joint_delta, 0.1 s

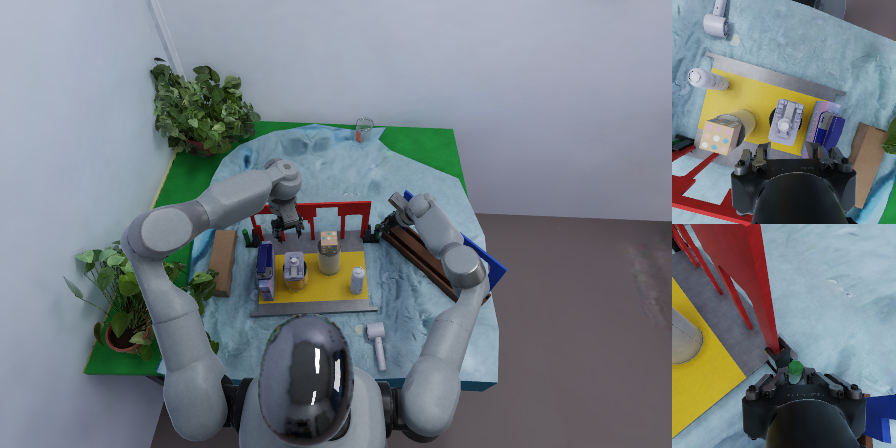R joints 16 66 -88 39 69 -21 -44, 716 -191 81, 29 41 -87, 81 -58 -1, 21. L joints -61 -70 108 -82 -32 -26 67, 520 114 304, -1 0 -100, -36 93 0, 51. Camera -132 -40 1397, 55 1 -84, 2 -100 1

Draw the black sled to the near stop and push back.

R500500500500500500500499 L500500500500500500500501
